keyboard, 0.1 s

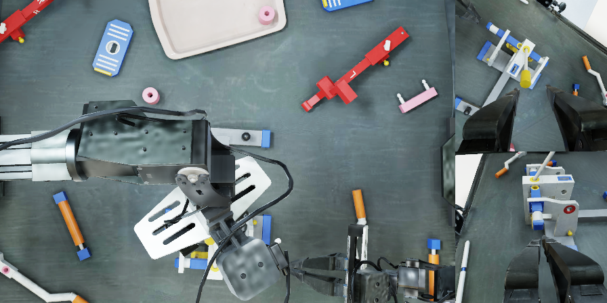R 114 776 -153, -94 34 6, 7 1 100, 0. L -18 633 -78, 2 89 -45, -83 -24 -50, 30. Camera 871, 2 100 3, 100 -2 0

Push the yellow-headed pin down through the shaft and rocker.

L> f1 w4 k1 q1
